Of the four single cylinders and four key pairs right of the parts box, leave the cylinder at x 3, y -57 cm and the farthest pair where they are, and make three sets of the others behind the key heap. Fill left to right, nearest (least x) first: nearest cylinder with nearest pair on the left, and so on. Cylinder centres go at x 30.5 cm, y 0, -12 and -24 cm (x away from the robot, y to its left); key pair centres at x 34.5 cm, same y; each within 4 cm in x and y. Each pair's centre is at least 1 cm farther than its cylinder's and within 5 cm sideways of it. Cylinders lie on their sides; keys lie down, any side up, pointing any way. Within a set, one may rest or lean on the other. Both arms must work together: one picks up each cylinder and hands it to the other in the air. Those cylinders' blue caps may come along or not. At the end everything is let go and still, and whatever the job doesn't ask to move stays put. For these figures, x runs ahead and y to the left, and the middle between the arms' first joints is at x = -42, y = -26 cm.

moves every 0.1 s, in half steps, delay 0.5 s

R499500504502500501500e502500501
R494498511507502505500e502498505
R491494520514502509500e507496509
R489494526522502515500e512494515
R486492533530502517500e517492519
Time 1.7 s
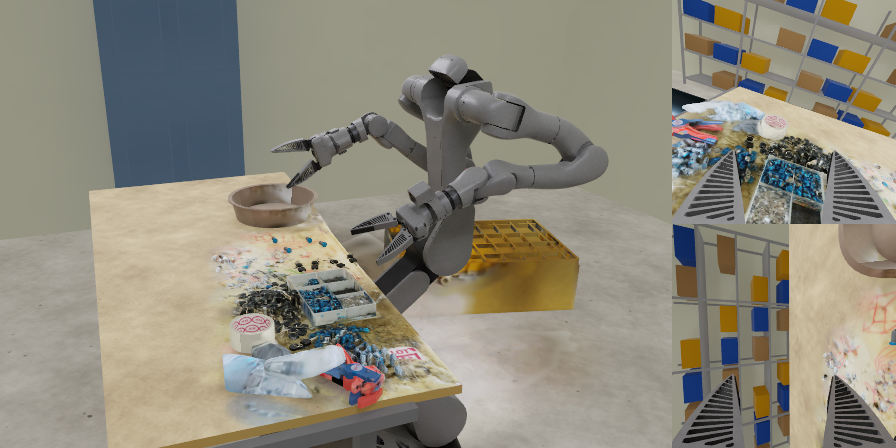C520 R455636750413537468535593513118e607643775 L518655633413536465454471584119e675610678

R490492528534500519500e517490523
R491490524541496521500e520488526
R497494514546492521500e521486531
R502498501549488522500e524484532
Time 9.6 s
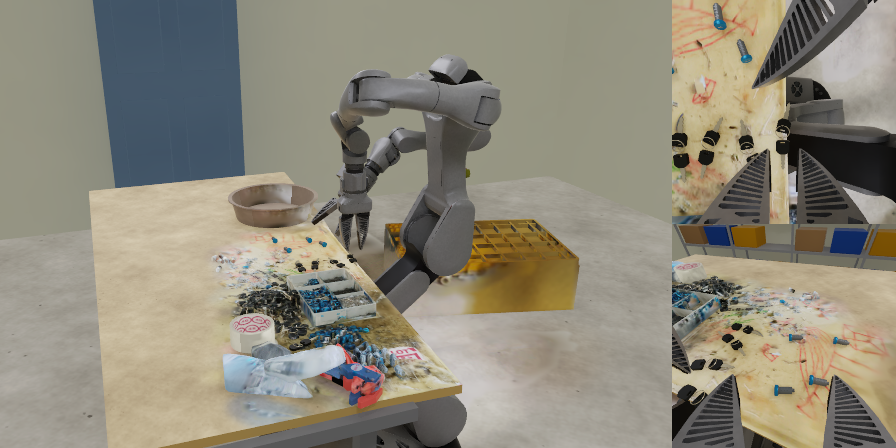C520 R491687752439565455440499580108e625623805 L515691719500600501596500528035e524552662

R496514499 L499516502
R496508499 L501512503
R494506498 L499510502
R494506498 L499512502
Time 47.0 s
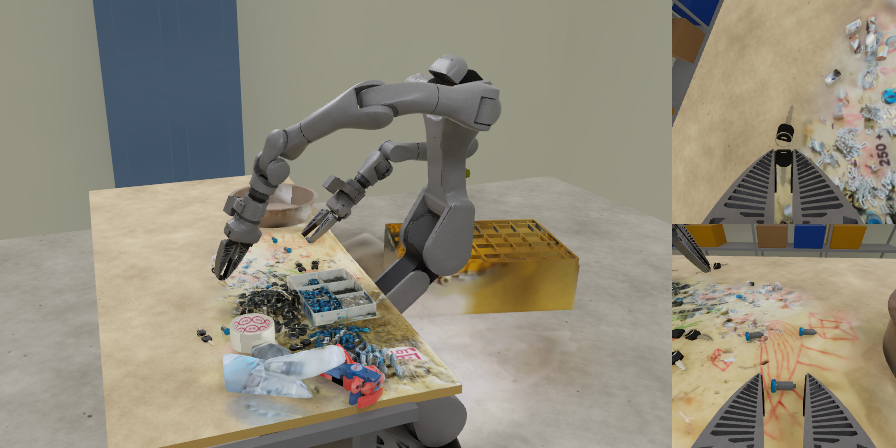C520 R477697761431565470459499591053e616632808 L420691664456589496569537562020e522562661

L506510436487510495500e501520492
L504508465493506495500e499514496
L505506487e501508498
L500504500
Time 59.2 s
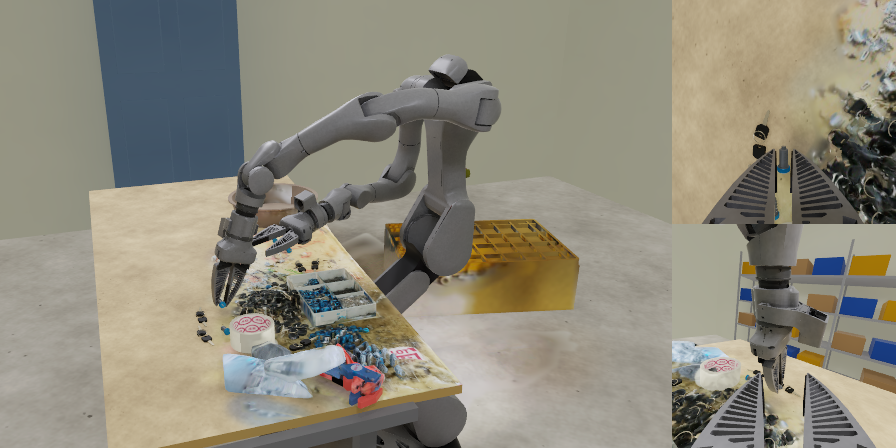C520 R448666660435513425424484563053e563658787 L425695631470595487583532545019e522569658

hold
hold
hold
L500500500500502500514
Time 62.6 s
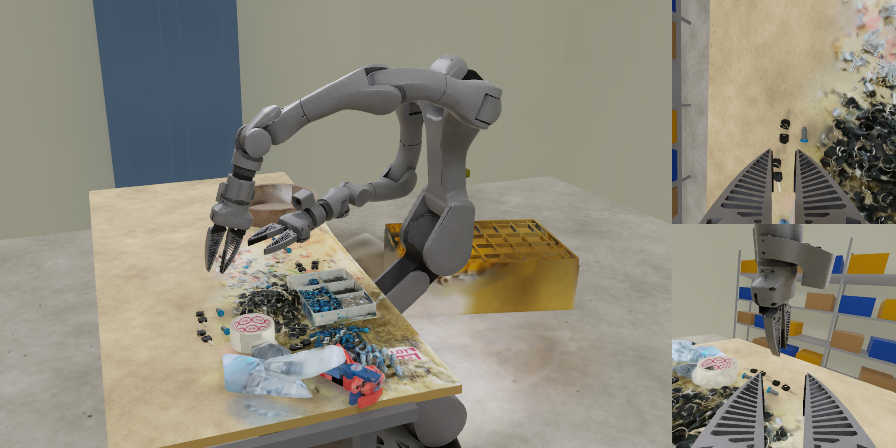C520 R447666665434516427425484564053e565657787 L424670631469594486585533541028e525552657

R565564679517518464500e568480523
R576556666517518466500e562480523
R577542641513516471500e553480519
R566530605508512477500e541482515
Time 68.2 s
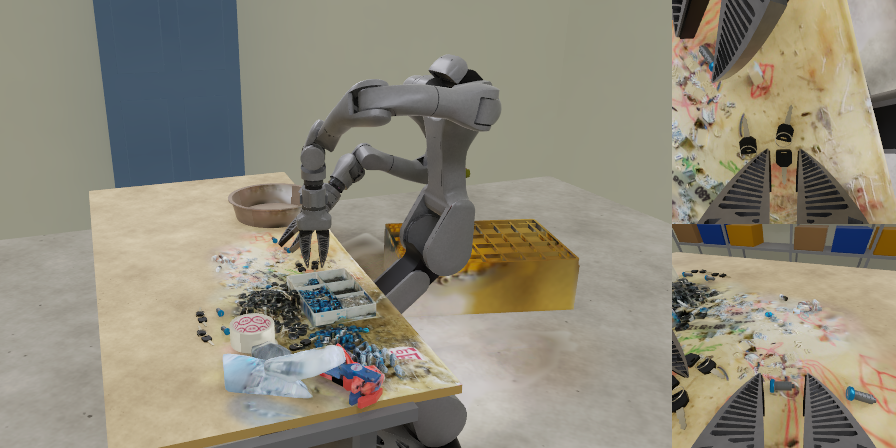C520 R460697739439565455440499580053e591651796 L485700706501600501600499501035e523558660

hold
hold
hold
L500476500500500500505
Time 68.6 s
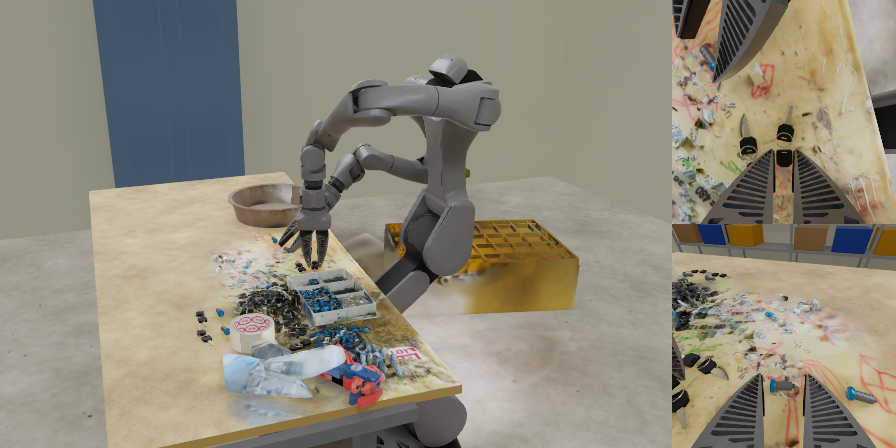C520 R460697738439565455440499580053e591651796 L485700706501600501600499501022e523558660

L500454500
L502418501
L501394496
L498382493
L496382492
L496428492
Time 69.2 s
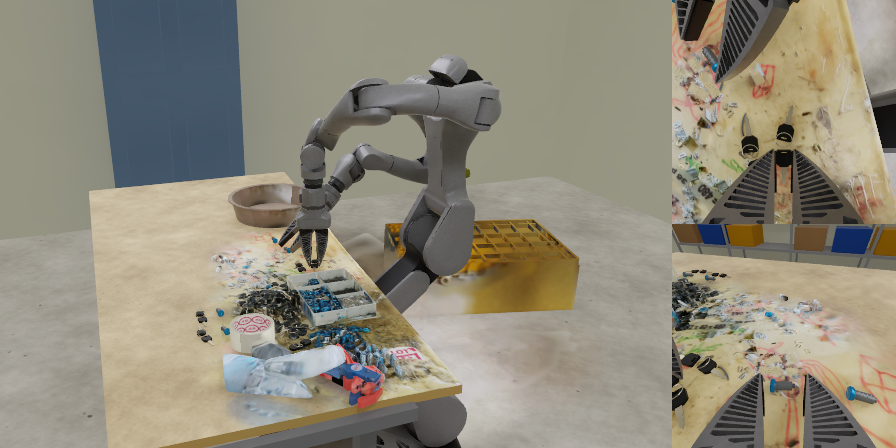C520 R460697738439565455440499580053e591651796 L485697707500600502600500500020e524556660

L498474495
L506496496
L506498496
L505498498
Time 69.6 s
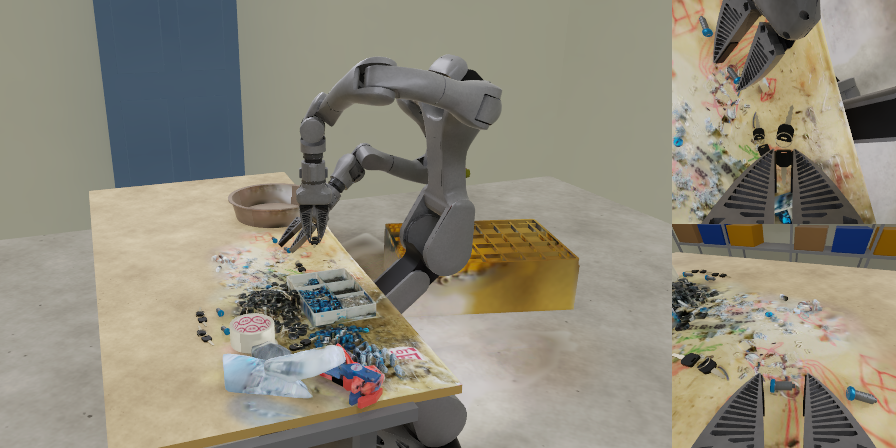C520 R460697738439565455440499580053e591651796 L485677707501600502600499500020e528544659

L505498498
L505498498
hold
hold
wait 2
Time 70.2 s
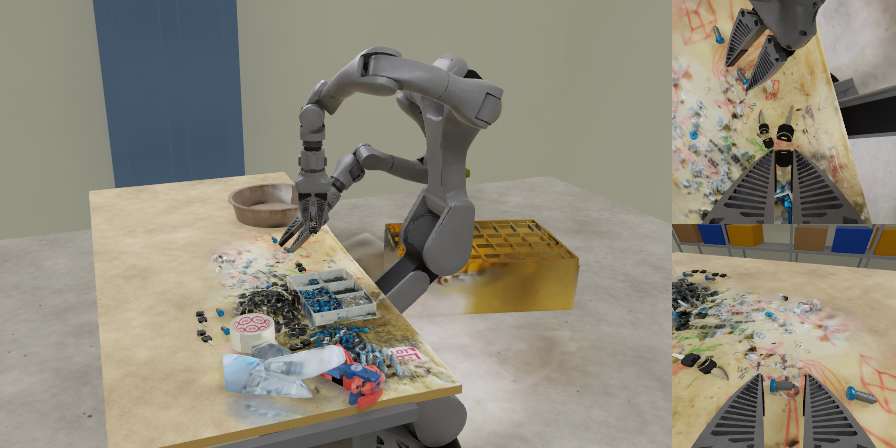C520 R460697738439565455440499580053e591651796 L484671707500600502600500500020e530539658

L489504500502498501500e498504499
L458512500504496506500e492514499
L414526496508492513500e485530499
L375538487510490519500e479544499
L349548471509488522500e477556500
L333554450507486528500e474566501
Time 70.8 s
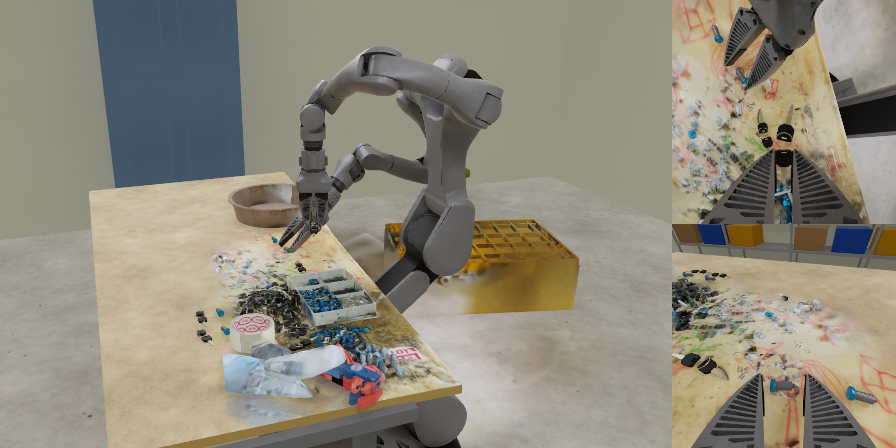C520 R460697738439565455440499580053e591651796 L485671706500600501600500501020e530539658

L331560426504486529500e476572502
L336560402500488530500e478576503
L346556385495488530500e482578504
L367552375492490529500e486578503
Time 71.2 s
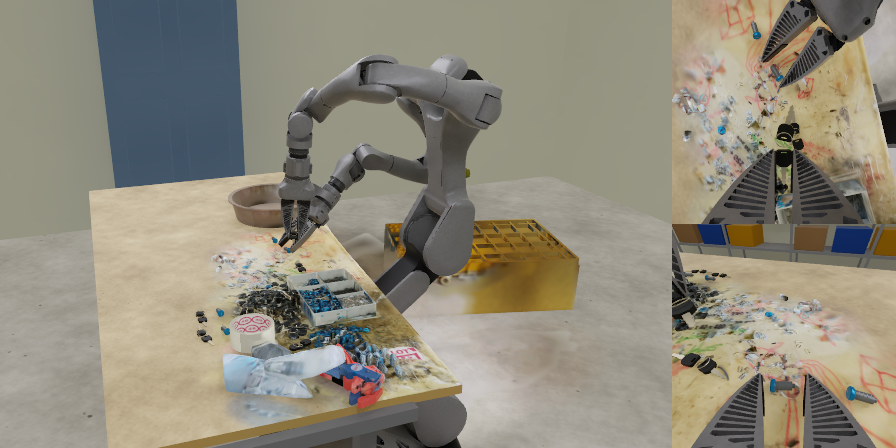C520 R460697738439565455440499580053e591651796 L465676703490599506599509507020e528545658

L391546373489494526500e490574503
L415538382488496521500e494566504
L437530398489498519500e496554505
L457522425491500514500e499540504
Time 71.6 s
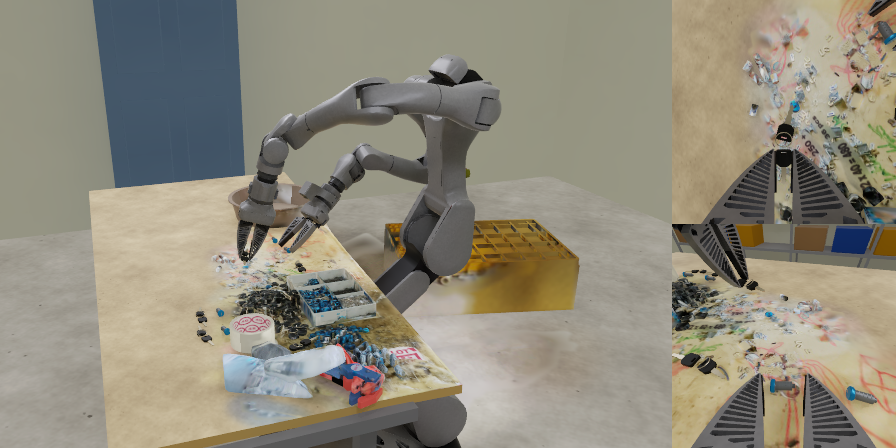C520 R460697738439565455440499580053e591651796 L431687686469595504594530517020e523559658

L475510459495500509500e499526504
L490506486e499512502
L496502501
L497502503
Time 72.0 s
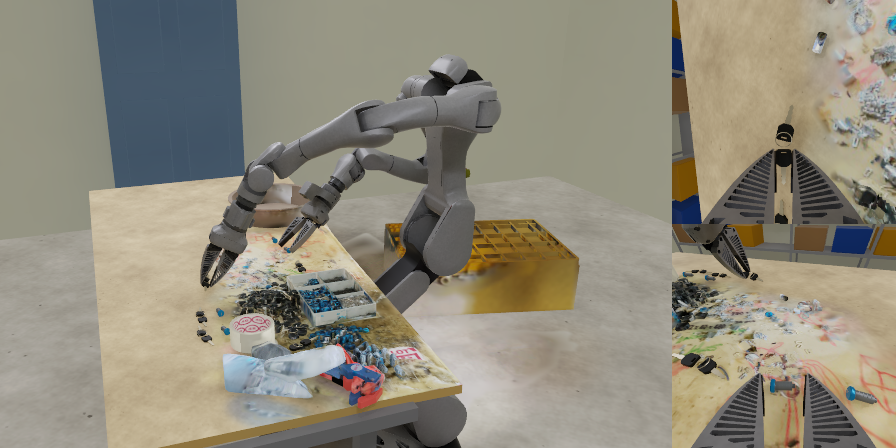C520 R460697738439565455440499580053e591651796 L410694660453588495586548518020e521572659

hold
hold
hold
hold
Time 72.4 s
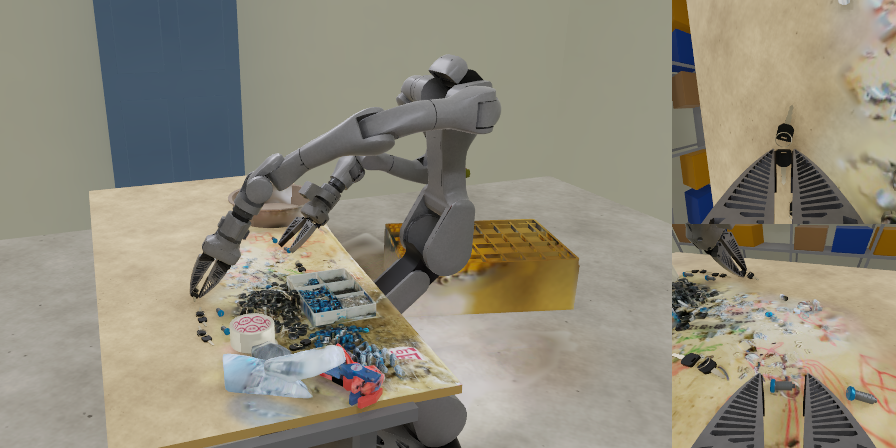C520 R460697738439565455440499580053e591651796 L406696651448585491583552517020e521576659

hold
L500500500500500500514
L500500500500500500511
L500500500500500500506
hold
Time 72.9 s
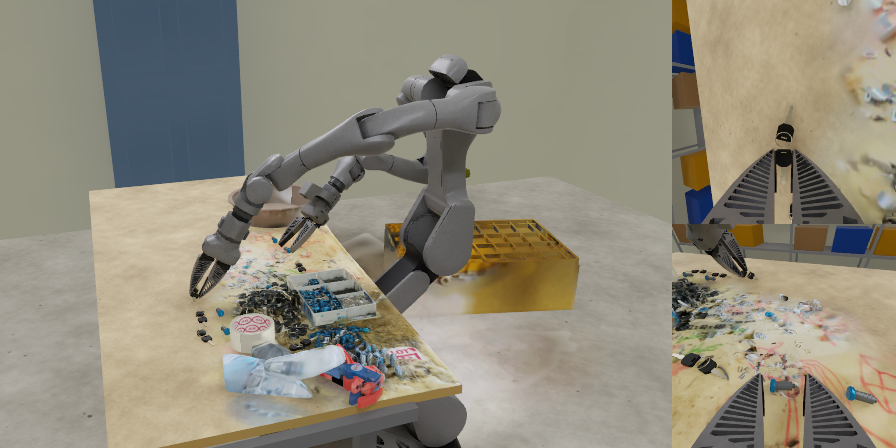C520 R460697738439565455440499580053e591651796 L405696652448585491583553517020e521577659

hold
hold
L505480504501500496500
L512460507502498494500
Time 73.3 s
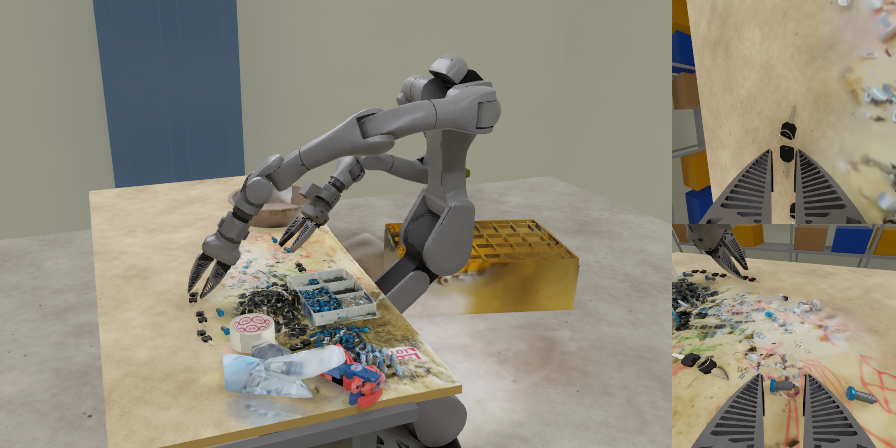C520 R460697738439565455440499580053e591651796 L405696652448585492583553517029e521577659

L539442523507492486500
L564434534513486475500
L571430539516484474500
L573432539516484474500
L575436540514484473500
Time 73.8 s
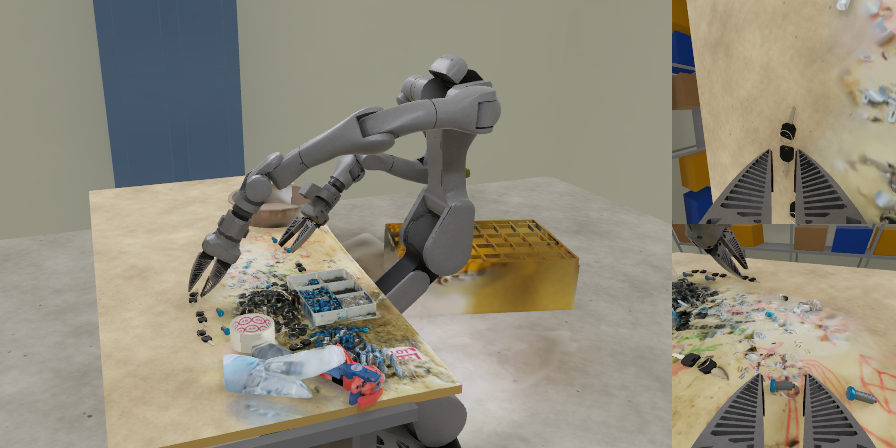C520 R460697738439565455440499580053e591651796 L406693653450586492584551517029e522573659

L573436539514482473500
L575436544515484471500
L573436544517484472500
L572436543516482474500
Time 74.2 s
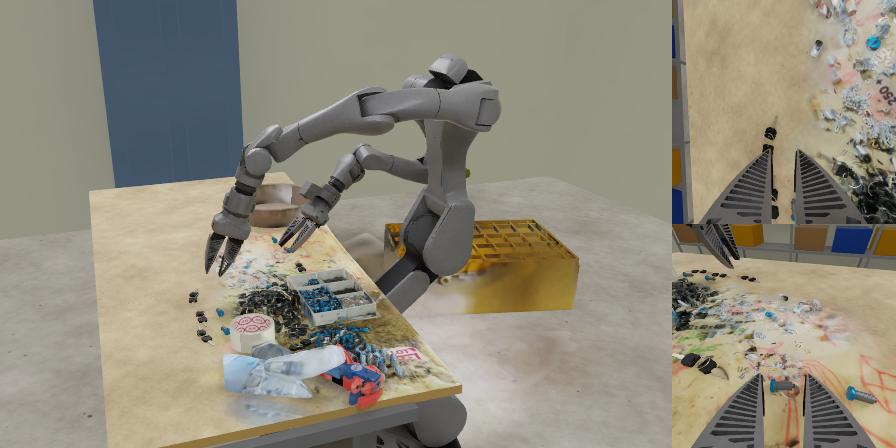C520 R460697738439565455440499580053e591651796 L419683661465594498589534530029e523562657

L574438542514482473500
L542460526508490484500
L508484507
L503496499
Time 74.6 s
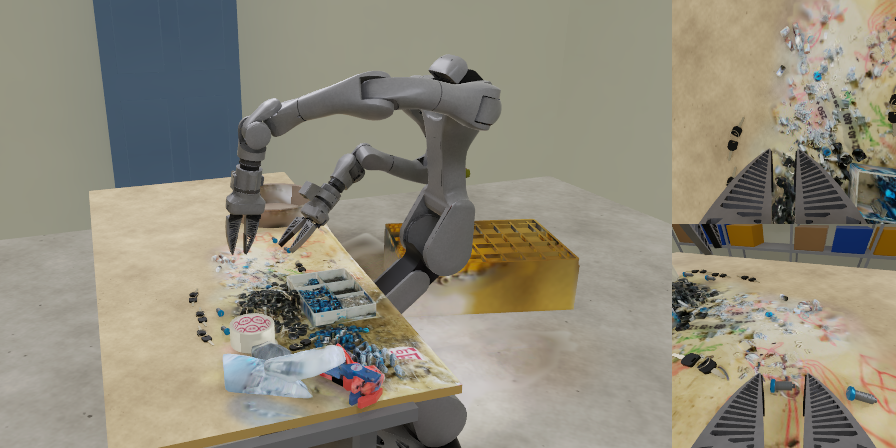C520 R460697738439565455440499580053e591651796 L436671670485599506590511542029e524553660

L503498499
hold
hold
hold
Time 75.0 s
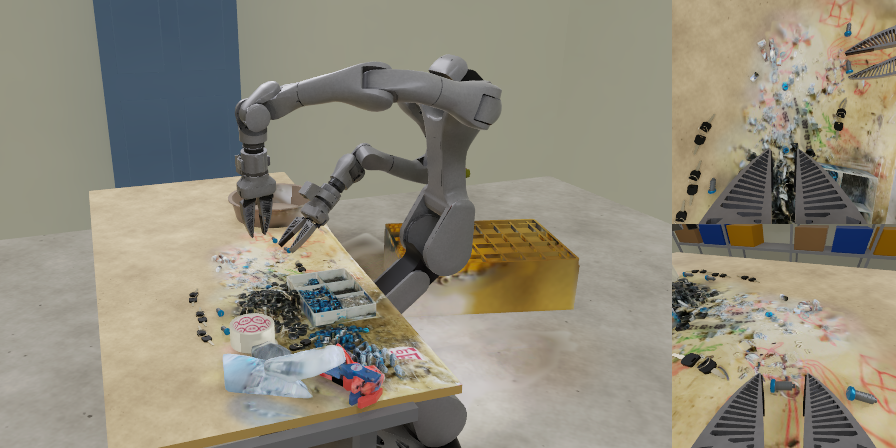C520 R460697738439565455440499580053e591651796 L447662677498599514586494550029e525549662

hold
hold
hold
R500500500500500500471
R500500500500500500471
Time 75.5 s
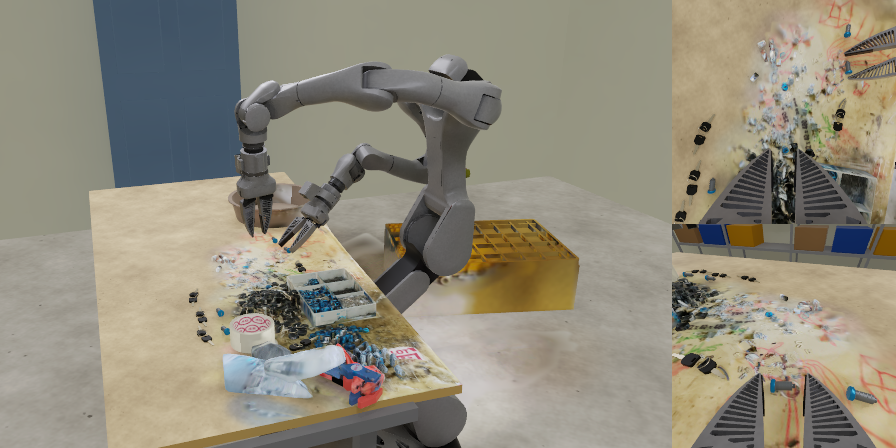C520 R460697738439565455440499580053e591651796 L447662677499599514586494551029e525549662

R500500500500500500487
R500500500500500500494
R500500500500500500494
R500500500500500500494
R500462500500500500504
R500424500
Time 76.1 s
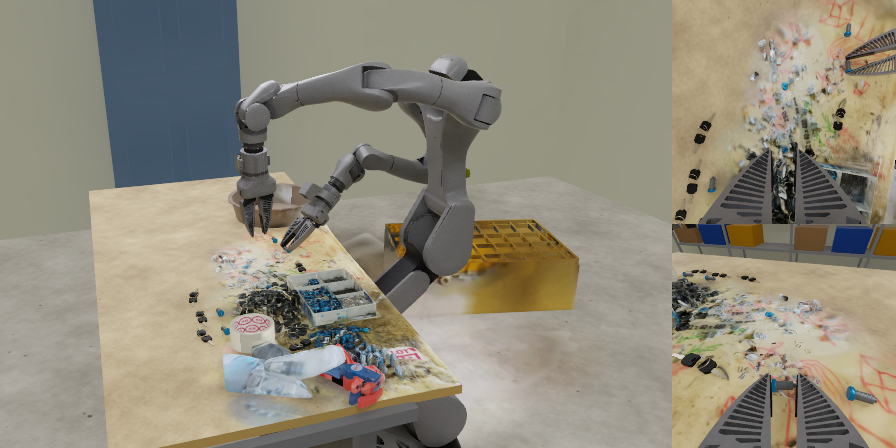C520 R460697738439565455440499580032e591651796 L447662677499599514586494551029e525549662

R496442501
R496478499
hold
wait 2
R494498494501498503500e494502500
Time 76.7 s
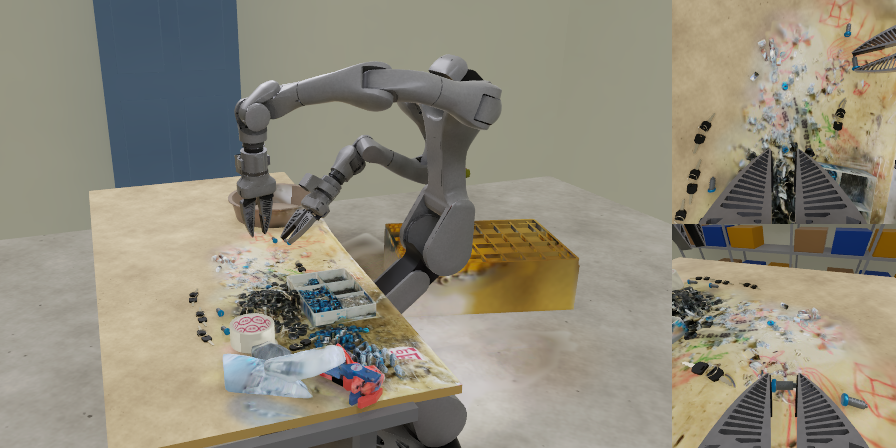C520 R461689738439565455440499580032e588652796 L447662677499599514586494551029e525549662

R477496475500498506500e491504497
R457492448499498515500e484506492
R439482421497498525500e481508489
R435474398495498530500e478508485
R436466383493498531500e472510483
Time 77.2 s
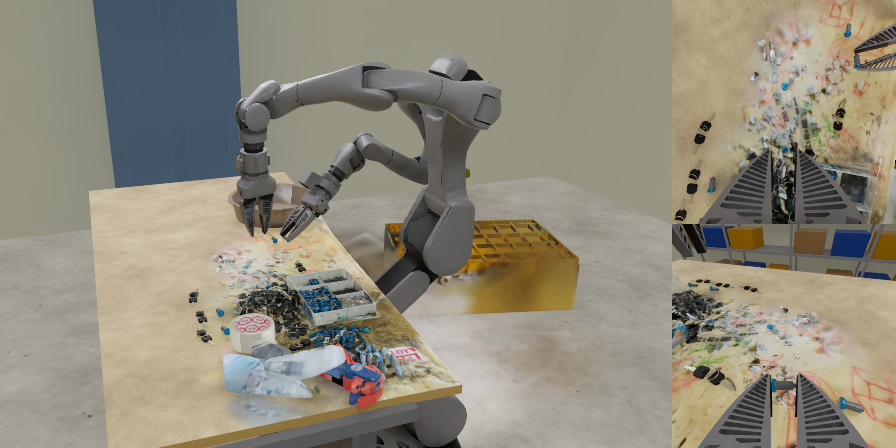C520 R460688738439565455440499580032e587653796 L447662677499599514586494551029e525549662

R443458375490500533500e468510482
R455450373486502533500e469510485
R472448379484504532500e469508487
R487450395483506528500e470506489
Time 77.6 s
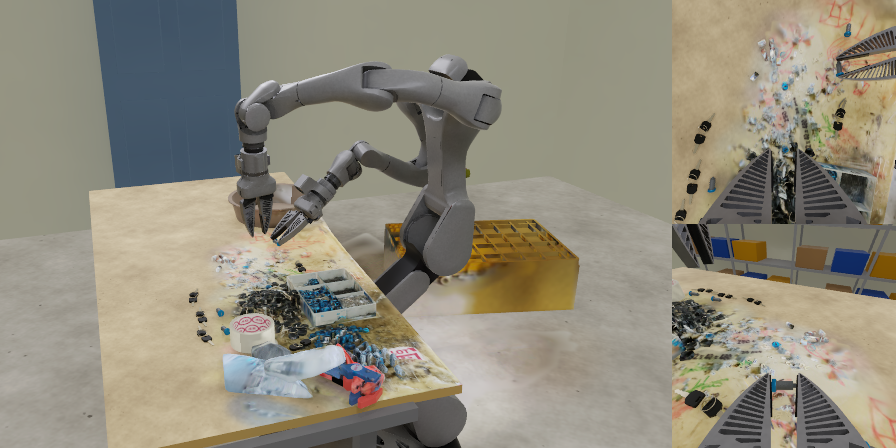C520 R452686725432557453439492579032e584654794 L447662677499599514586494551029e525549662

R500456413483506524500e471506492
R507464433484508520500e475504493
R511474451486508516500e479504494
R510480467490506511500e482502496
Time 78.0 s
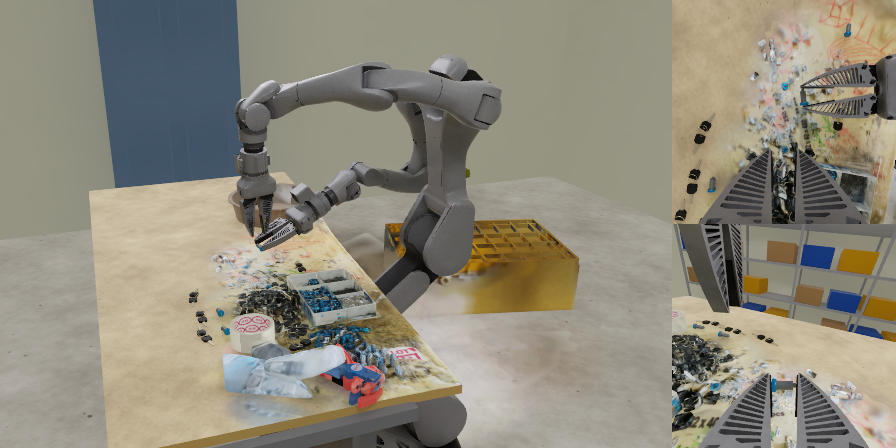C520 R444679699421537450442485580032e579656791 L447662677499599514586494551029e525549662

R505486485494504506500e490502498
R500492494e496500501
hold
hold
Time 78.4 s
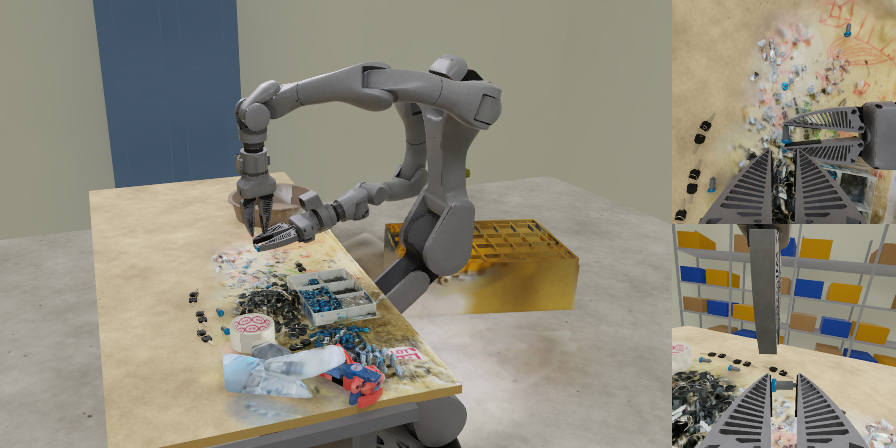C520 R445672682415519451448486585032e574657789 L447662677499599514586494551029e525549662

hold
hold
hold
hold
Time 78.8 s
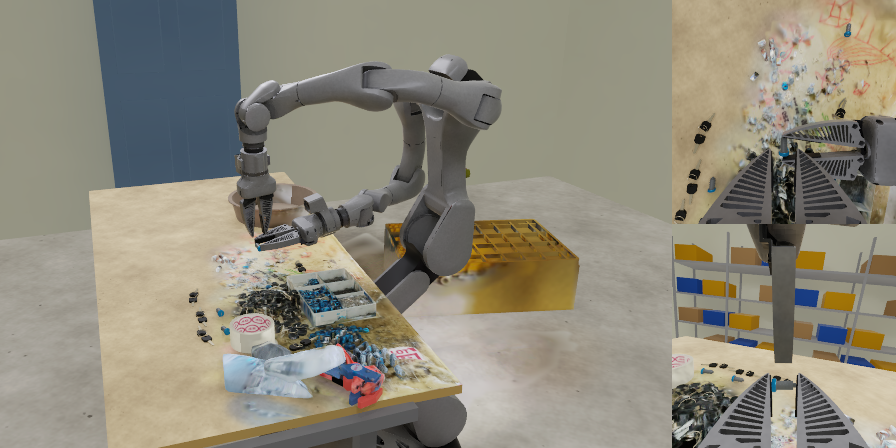C520 R446670678413514452451487586032e572657788 L447662677499599514586494551029e525549662

hold
L499514502
L499528504
L499536504
L498532506
L498526506
L499522504
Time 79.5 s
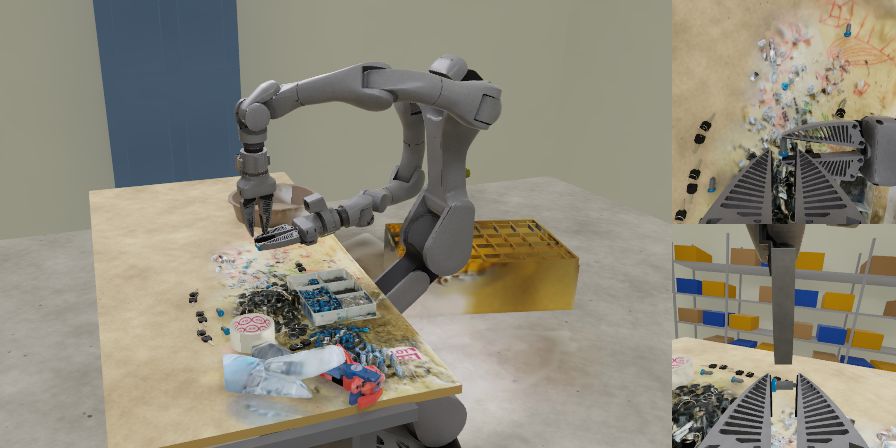C520 R446670678413513452451488586032e572657788 L447662677499599514586494551029e525549662

L499520504
L498516506
L498512506
L496512505
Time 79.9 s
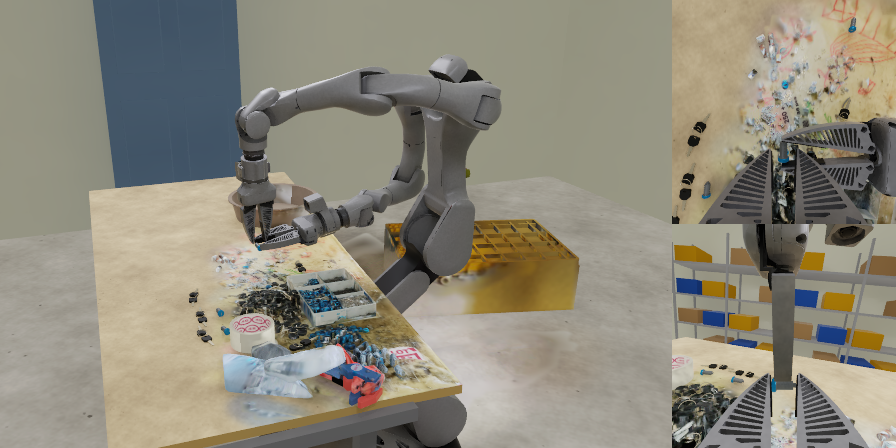C520 R446670678413513452451488586032e572657788 L447668677499599513586494551029e524553663

L496512505
L499514504
L497510503
L499506504
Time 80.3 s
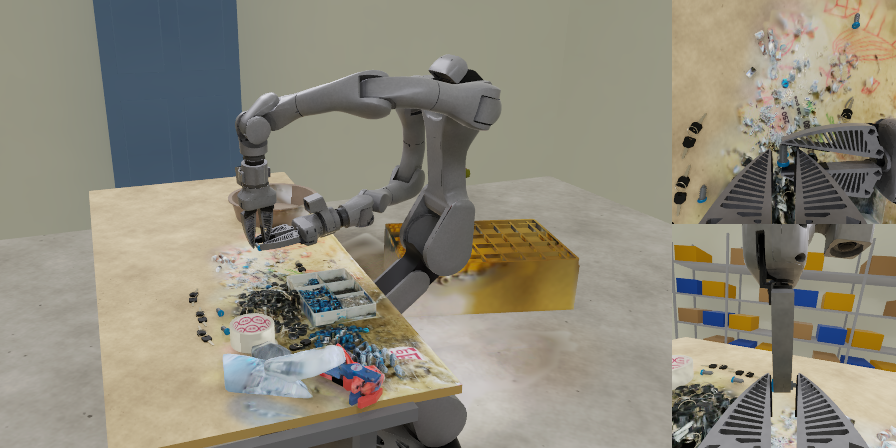C520 R446670678413513452451488586032e572657788 L447671678499599513586494551029e524554663

L499502504
L499502504
L499502504
L499502504
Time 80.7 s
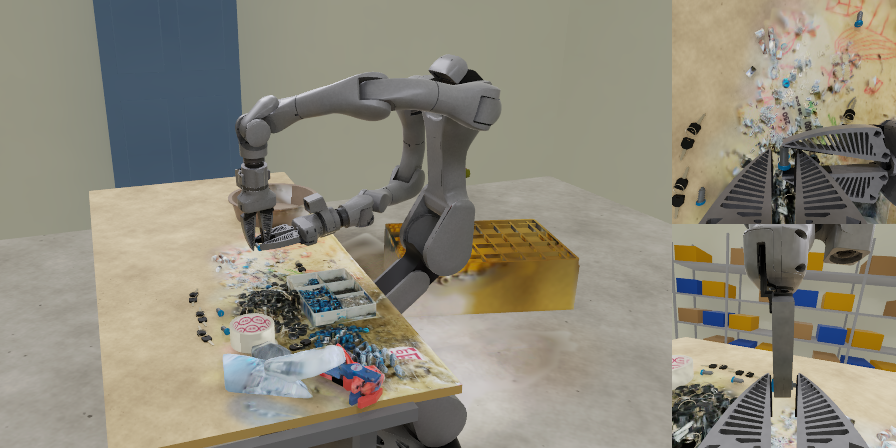C520 R446670678413513452451488586032e572657788 L447673678499599513586494551029e523555663

hold
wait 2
L500500500502500501481
L500500500502500501481
L500500500500502500491
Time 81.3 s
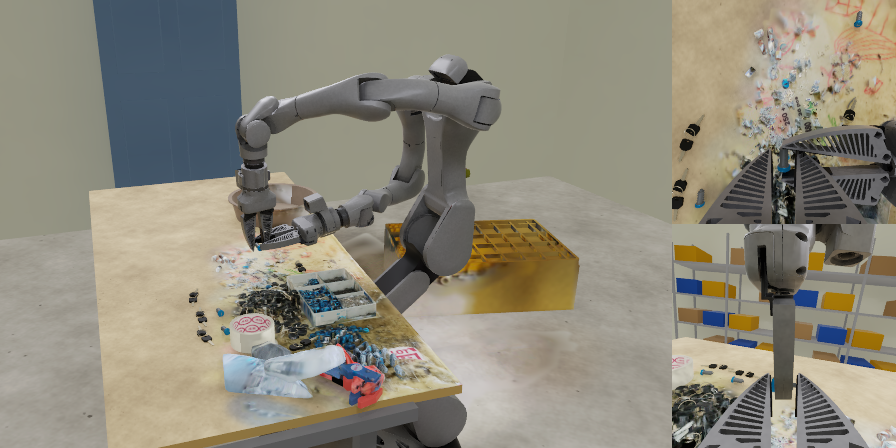C520 R446670678413513452451488586032e572657788 L447673678499599513586494551029e523556663

L500500500500500500492
L500500500500500500492
hold
hold
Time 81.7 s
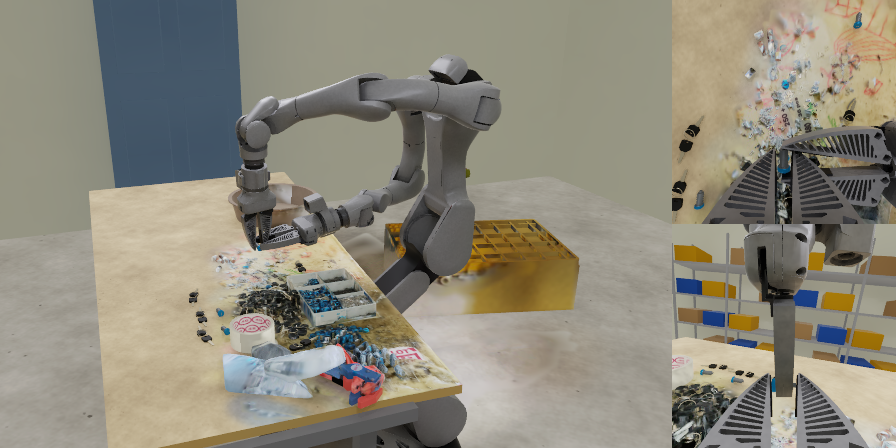C520 R446670678413513452451488586032e572657788 L447673678499599514586494551019e523556663

hold
hold
R500500500500498500524
R500500500500498500524
R499498504500500500515
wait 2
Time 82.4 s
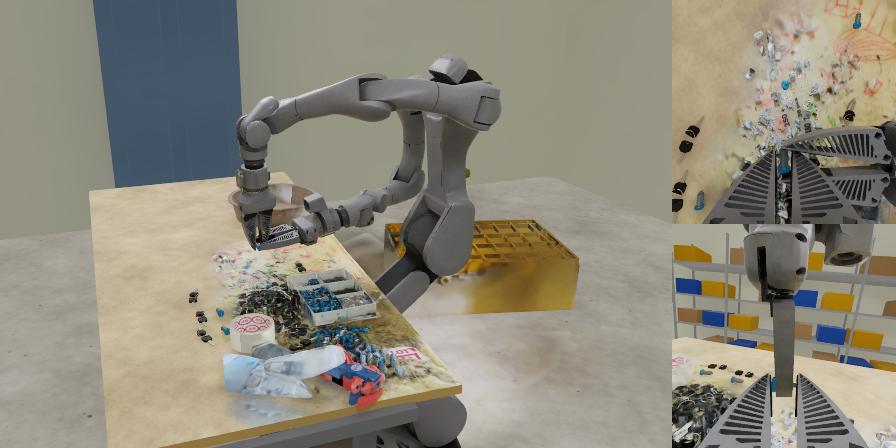C520 R446670678413513453451488586032e572657788 L446673678499599514586494550019e523556663

hold
hold
hold
hold
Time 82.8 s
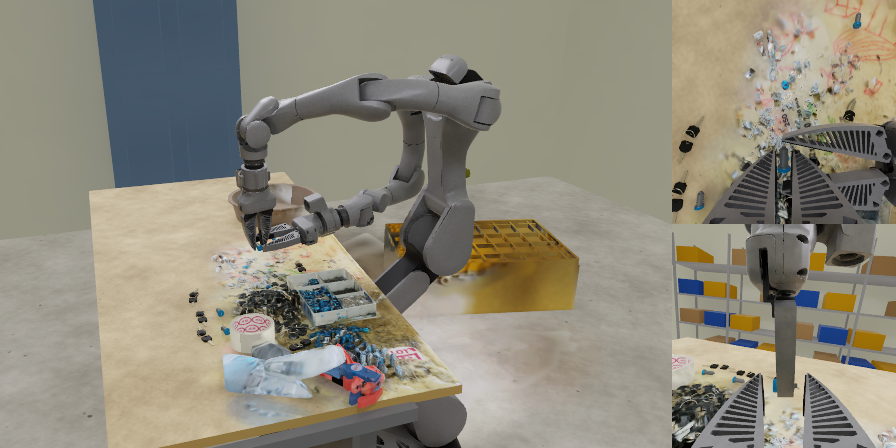C520 R446669678413513452450488586053e572657789 L446673678499599514586494550019e523556663

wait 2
L490510492497500503490e497506503
L465534473490502511490e494522504
L434562448479506522490e490540509
L412580438475510529490e487556512
L403582439473512533490e488566515
L406576449473512533490e490566516
L416562463476514532490e495562515
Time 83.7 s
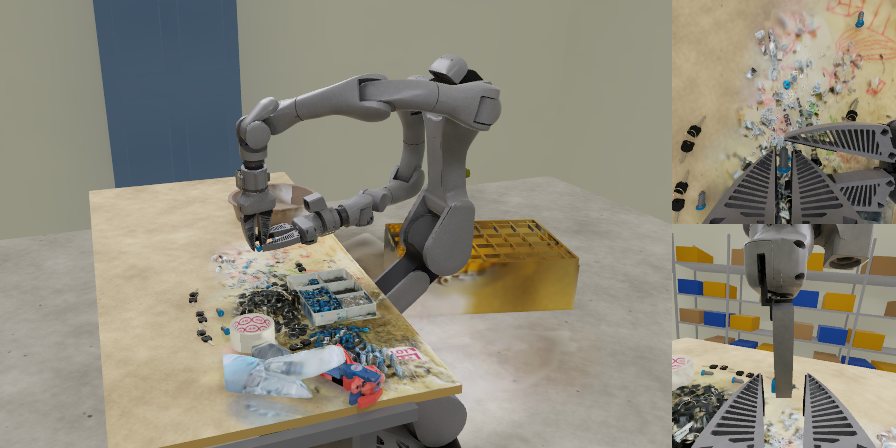C520 R446669678413513452450488586053e572657789 L445675677497599512586497550019e523557663

L436548483482512525490e498548512
L462528493490508516490e499532508
L487514502498504506490e501514504
L496502501
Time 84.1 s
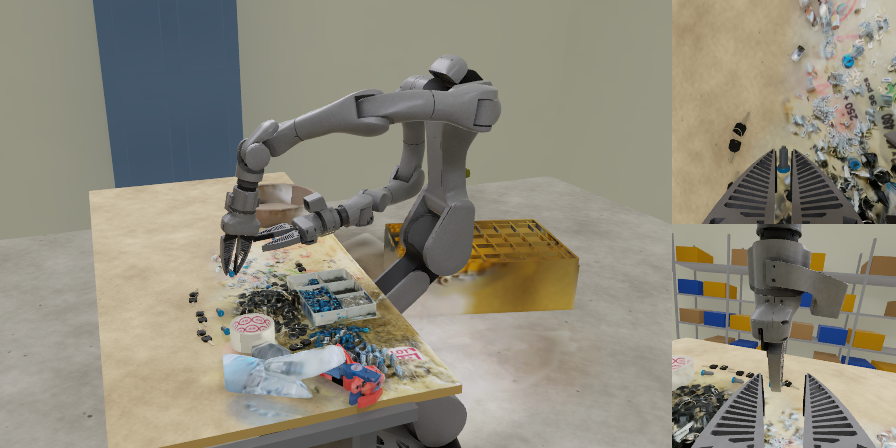C520 R446669678413513452450488586053e572657789 L425689663475597494587525542019e521567665

hold
hold
hold
hold
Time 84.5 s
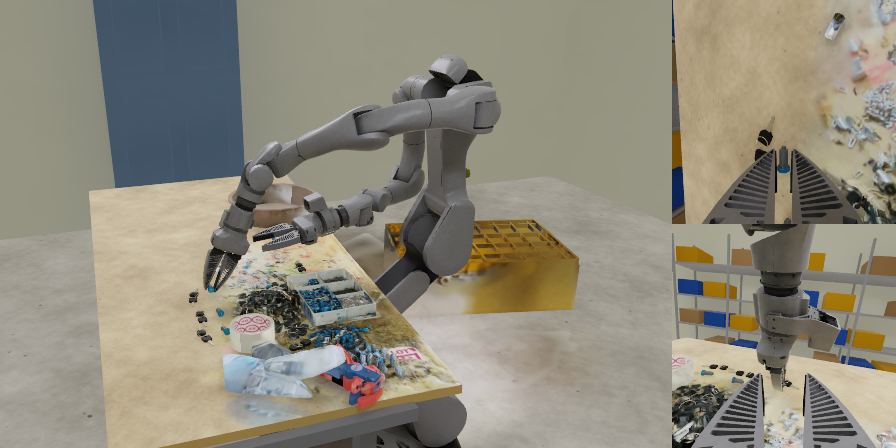C520 R446669678413513452450488586053e572657789 L414697659460590486584543533019e520575667

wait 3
L500500500500500500514
L500500500500500500512
L500500500500500500509
hold
hold
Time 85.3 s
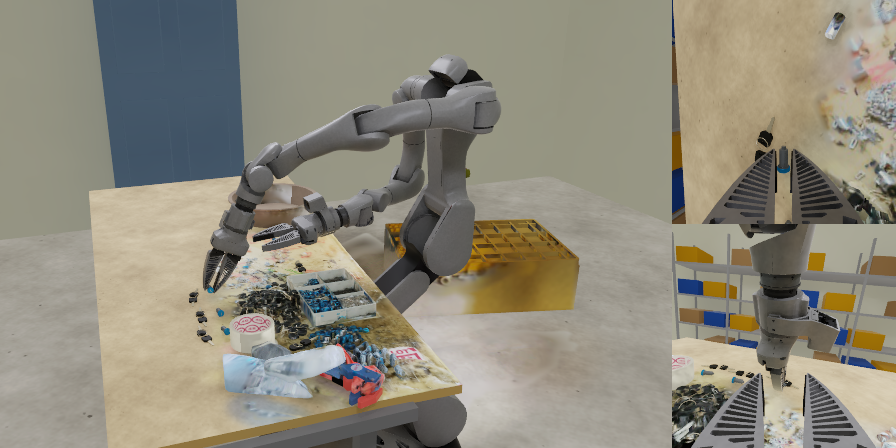C520 R446669678413513452450488586053e572657789 L414697659459590487584543532019e520576667

hold
L500478500
L500456500
L501424496
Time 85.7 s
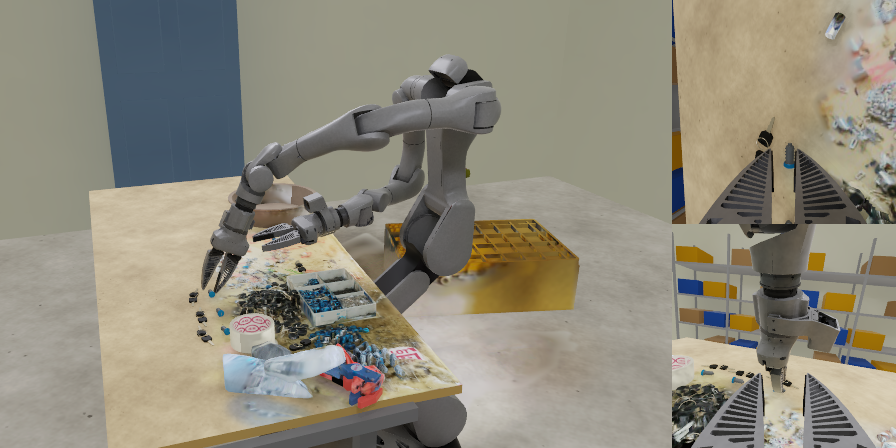C520 R446669678413513452450488586053e572657789 L414697659459590487584543532028e520575667

L501400496
L499386496
L499386496
L501430496
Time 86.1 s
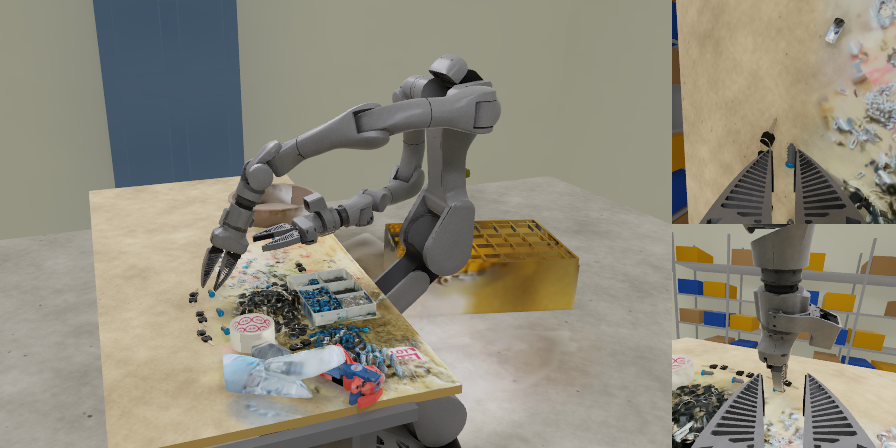C520 R446669678413513452450488586053e572657789 L413694660459590487584543532028e520573666

L501474496
L507500498
L507504498
L506504500
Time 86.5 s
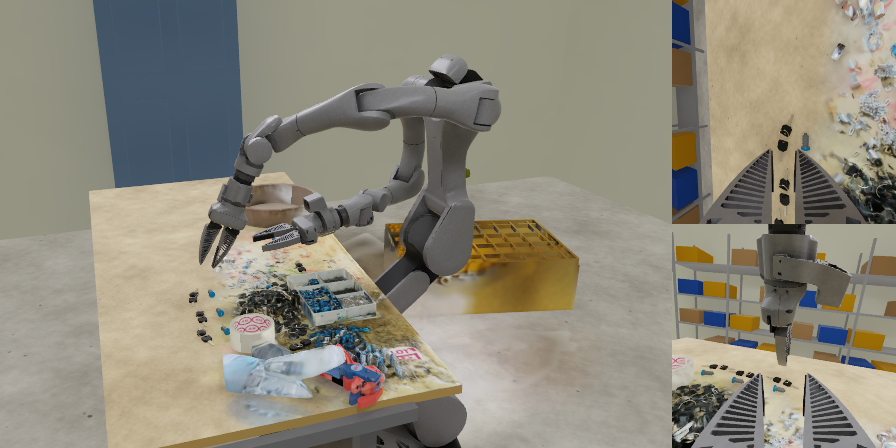C520 R446669678413513452450488586053e572657789 L413675660459590487584543532028e522561663

L504502499
L504502501
hold
hold
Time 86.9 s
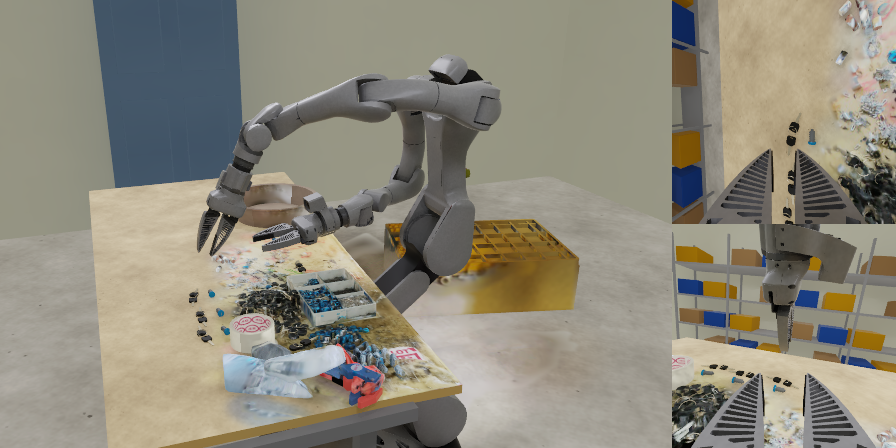C520 R446669678413513452450488586053e572657789 L413669659458590487584544532028e523556662

hold
hold
hold
hold
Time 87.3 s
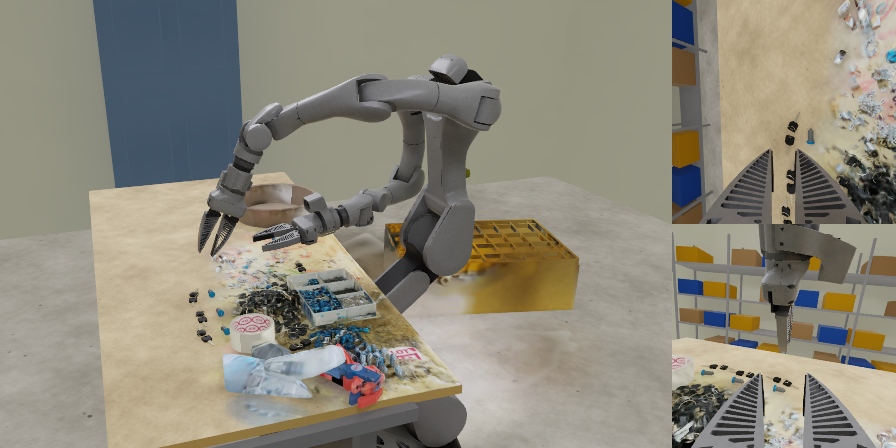C520 R446669678413513452450488586053e572657789 L413669659459590487584543532028e523556662

hold
hold
hold
hold
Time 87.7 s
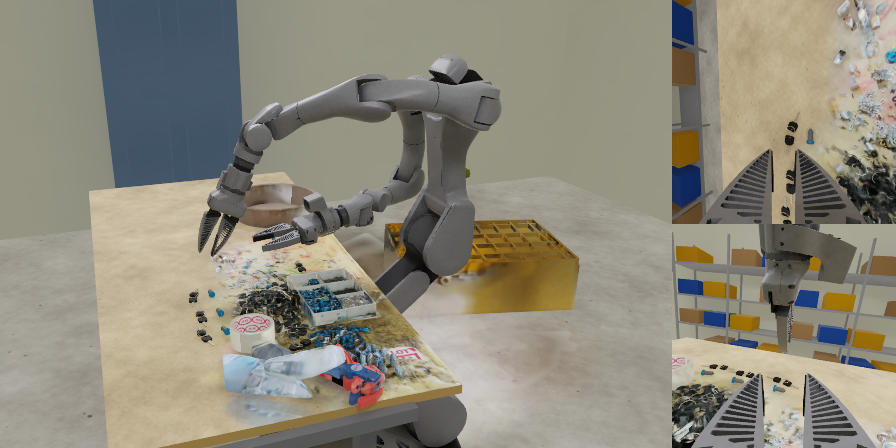C520 R446669678413513452450488586053e572657789 L413669659459590487584543532028e523556662

hold
hold
hold
hold
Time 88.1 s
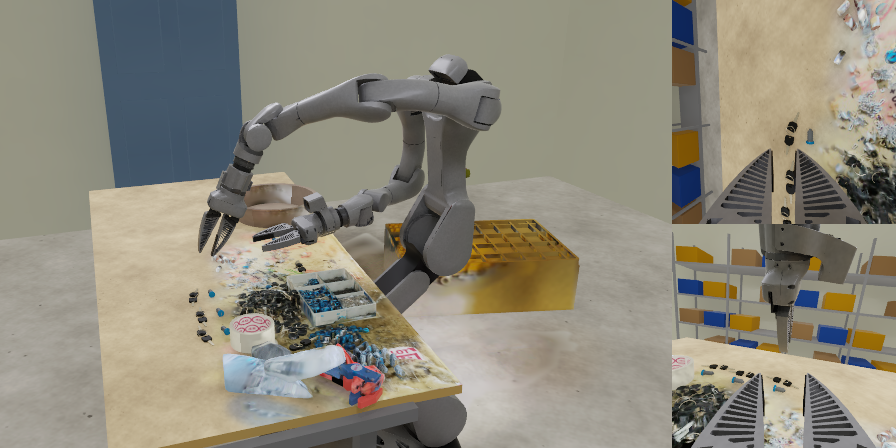C520 R446669678413513452450488586053e572657789 L413669659459590487584543532028e523556662

done
